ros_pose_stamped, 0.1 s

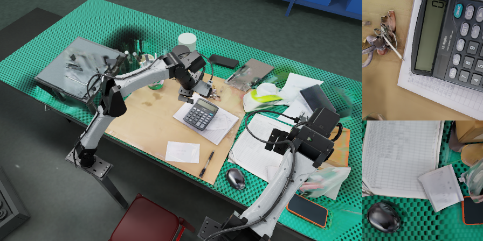R 273 -373 308, 48 -1 -88, -1 -100 0, 98. L 457 36 169, 39 -21 -90, -92 -7 -38, 97. Camera -176 -231 958, 49 26 -83, 47 -88 0
right_pose: {position: {x: 0.2732, y: -0.3731, z: 0.3082}, orientation: {x: 0.969, y: -0.005, z: 0.247, w: 0.003}}
right_gripper: {position: 0.0982}
left_pose: {position: {x: 0.4568, y: 0.0355, z: 0.1690}, orientation: {x: -0.697, y: 0.681, z: -0.218, w: 0.061}}
left_gripper: {position: 0.0971}

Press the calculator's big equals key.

right_pose: {position: {x: 0.2732, y: -0.3731, z: 0.3084}, orientation: {x: 0.969, y: -0.005, z: 0.247, w: 0.003}}
left_pose: {position: {x: 0.4584, y: 0.0386, z: 0.1712}, orientation: {x: -0.698, y: 0.679, z: -0.219, w: 0.062}}
left_gripper: {position: 0.0978}
